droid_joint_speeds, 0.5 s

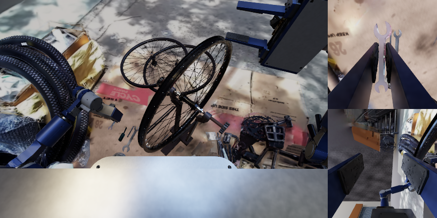R joints -66 67 109 -124 101 82 63, 469 -162 729, 36 93 0, 1 0 -100, 60. L joints -104 -85 124 -88 -13 84 -13, 528 262 171, 18 -15 -97, -37 -93 7, 9. Torso joints 16. Base. Camera 120 2 918, 54 0 -84, 0 -100 0

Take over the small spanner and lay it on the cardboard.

[0.00, 0.00, 0.00, 0.00, 0.00, 0.00, 0.00, 0.30, -0.01, -0.12, 0.03, 0.95, 0.17, -0.80, 0.10, 1.00, 0.000, 0.000, 0.000, 0.000]
